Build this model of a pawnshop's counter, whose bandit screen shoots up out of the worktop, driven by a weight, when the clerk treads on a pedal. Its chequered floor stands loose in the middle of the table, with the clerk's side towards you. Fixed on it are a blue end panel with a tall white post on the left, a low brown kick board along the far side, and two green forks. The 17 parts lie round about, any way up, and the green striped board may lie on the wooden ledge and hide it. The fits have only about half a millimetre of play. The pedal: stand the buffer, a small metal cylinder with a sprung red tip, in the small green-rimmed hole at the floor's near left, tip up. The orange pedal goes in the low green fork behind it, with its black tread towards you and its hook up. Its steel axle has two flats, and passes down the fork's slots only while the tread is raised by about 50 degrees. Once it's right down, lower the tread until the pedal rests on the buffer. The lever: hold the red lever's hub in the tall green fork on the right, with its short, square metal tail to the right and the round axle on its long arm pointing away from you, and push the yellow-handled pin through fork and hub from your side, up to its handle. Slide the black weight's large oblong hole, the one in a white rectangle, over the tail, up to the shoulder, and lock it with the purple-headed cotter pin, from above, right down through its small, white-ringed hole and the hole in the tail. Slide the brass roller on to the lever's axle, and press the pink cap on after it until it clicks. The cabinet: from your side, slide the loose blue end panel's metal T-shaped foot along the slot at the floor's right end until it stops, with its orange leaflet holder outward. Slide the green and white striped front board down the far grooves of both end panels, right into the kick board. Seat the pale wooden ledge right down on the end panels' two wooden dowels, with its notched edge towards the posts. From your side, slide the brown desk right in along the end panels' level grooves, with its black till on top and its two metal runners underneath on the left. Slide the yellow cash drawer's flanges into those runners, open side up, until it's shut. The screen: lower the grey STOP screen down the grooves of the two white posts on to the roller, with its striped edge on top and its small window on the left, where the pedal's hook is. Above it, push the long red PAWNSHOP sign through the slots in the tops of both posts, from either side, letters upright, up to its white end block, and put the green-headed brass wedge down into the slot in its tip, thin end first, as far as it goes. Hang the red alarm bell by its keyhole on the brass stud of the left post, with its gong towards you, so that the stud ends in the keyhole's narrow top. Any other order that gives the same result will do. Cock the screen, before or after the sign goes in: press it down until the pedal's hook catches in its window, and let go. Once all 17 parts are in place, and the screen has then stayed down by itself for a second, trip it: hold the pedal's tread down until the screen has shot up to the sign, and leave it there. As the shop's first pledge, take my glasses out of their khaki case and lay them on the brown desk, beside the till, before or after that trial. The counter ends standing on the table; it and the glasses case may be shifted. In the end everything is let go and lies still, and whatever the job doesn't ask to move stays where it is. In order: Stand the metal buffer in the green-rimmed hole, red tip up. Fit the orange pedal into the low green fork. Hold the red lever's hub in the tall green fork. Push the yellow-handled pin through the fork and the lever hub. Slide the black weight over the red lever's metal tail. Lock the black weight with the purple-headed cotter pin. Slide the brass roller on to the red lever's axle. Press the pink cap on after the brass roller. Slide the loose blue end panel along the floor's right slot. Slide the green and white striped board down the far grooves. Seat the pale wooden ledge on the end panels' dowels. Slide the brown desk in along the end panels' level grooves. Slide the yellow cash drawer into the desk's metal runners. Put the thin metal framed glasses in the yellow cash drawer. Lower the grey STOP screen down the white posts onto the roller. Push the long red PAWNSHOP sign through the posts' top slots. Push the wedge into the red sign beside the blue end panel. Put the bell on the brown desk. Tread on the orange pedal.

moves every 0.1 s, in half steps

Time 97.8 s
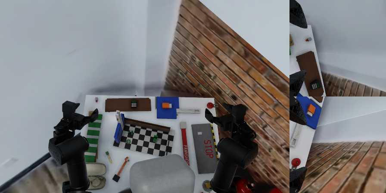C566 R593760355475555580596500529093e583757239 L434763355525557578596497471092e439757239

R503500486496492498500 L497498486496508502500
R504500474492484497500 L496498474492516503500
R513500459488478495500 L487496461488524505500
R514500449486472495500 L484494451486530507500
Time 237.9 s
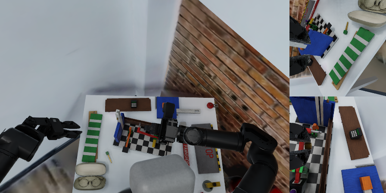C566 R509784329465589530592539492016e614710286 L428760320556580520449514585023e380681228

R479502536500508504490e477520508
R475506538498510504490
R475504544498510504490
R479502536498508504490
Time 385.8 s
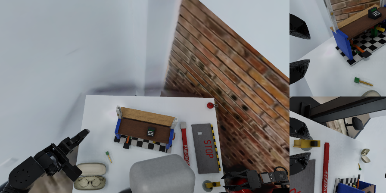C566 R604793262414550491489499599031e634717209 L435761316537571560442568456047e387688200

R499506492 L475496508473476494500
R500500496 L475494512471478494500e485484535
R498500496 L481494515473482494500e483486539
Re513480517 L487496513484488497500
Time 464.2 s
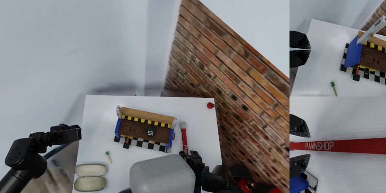C566 R565809304499586551400500497040e621736213 L427760320531587539514537408000e383690213

R499520508498500502500
R499514508
R499512508
R498508502
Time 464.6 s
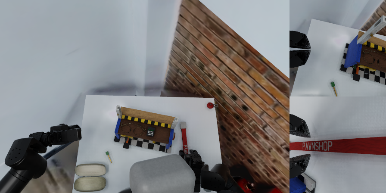C566 R565812305498586550400499497040e620738214 L427760320531587539514537408000e383690213

R498508502
R498510504
R498512506
R498506504
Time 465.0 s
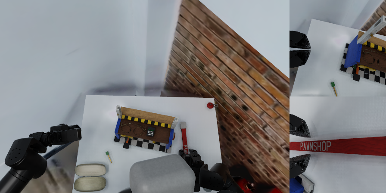C566 R565813306498586550400500497040e620738215 L427760320531587539514537408000e383690213

hold
hold
hold
hold
R498502498500500500461
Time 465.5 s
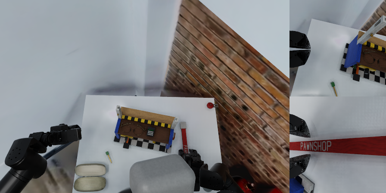C566 R565814306498586550400499497036e619738215 L427760320531587539514537408000e383690213

R498502498500500500461
R500500500500500500470
R502500500500500500477
R502500500500500500477
R500500500500500500477
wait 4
R502490500
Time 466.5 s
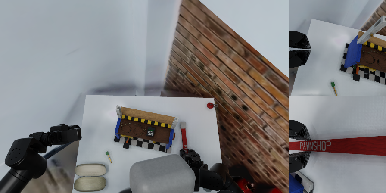C566 R564813306498586550400499497024e620738215 L427760320531587539514537408000e383690213

R502478500
R512460501
R522450500500496500490
R542446501500492498490
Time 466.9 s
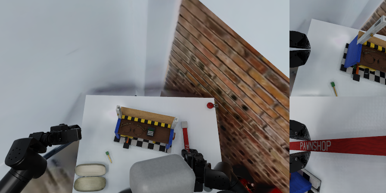C566 R567806305496587549400499495024e623735215 L427760320531587539514537408000e383690213

R556446502498492498490
R550456500498494498490
R552458500500492496490 L512490505498504502540
R556458496498488498490 L525482508496510504540
